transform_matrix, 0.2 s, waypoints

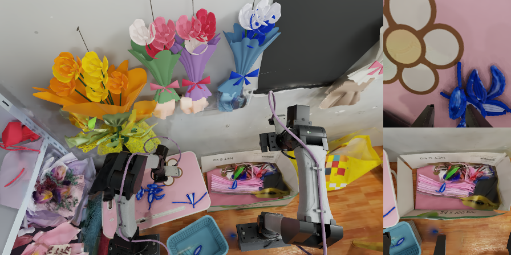R 272 -324 771, 44 -1 -90, -2 -100 0, 90. L 327 160 405, 7 -2 -100, -100 -4 -7, 24. Camera -93 12 1455, 57 -3 -82, -10 -99 -3
right matrix: 0.896 -0.023 0.444 0.272 -0.023 -1.000 -0.007 -0.324 0.444 -0.004 -0.896 0.771; gripper: 0.090
left matrix: 0.040 -0.997 0.071 0.327 -0.999 -0.042 -0.017 0.160 0.019 -0.071 -0.997 0.405; gripper: 0.024

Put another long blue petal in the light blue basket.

right matrix: 0.896 -0.023 0.443 0.272 -0.023 -1.000 -0.006 -0.324 0.443 -0.005 -0.896 0.771
left matrix: 0.052 -0.999 -0.007 0.294 -0.999 -0.052 0.004 0.184 -0.005 0.007 -1.000 0.410; gripper: 0.025
